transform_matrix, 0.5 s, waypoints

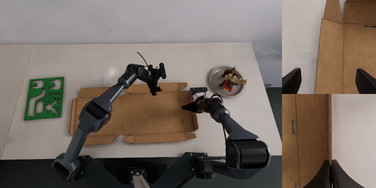R 283 -300 58, 25 1 -97, 3 -100 -1, 2. L 417 -119 78, 10 -55 -83, -99 -8 -6, 73. Camera 7 -11 956, 37 -1 -93, -2 -100 0
right matrix: 0.967 0.034 0.253 0.283 0.031 -0.999 0.014 -0.300 0.254 -0.006 -0.967 0.058; gripper: 0.002
left matrix: 0.035 -0.994 0.099 0.417 -0.833 -0.084 -0.546 -0.119 0.552 -0.064 -0.832 0.078; gripper: 0.073

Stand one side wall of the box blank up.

right matrix: 0.967 0.034 0.254 0.283 0.032 -0.999 0.013 -0.300 0.254 -0.004 -0.967 0.058; gripper: 0.000
left matrix: 0.030 -0.999 0.017 0.421 -0.843 -0.035 -0.537 -0.121 0.538 0.002 -0.843 0.045; gripper: 0.074
